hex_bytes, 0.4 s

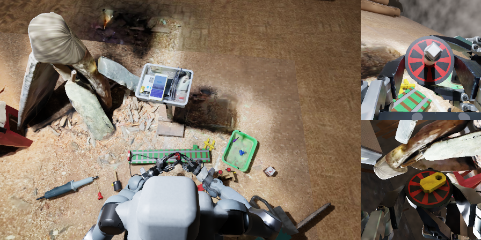R -10 1283 303, -79 -13 61, -38 87 -31, 56. L -16 1281 304, 83 0 56, 53 -34 -78, 56. Camera 1568, 0 92 40, 100 0 0

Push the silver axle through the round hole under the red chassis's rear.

7FC7F380180E7FF802DB98067FB801800800800522
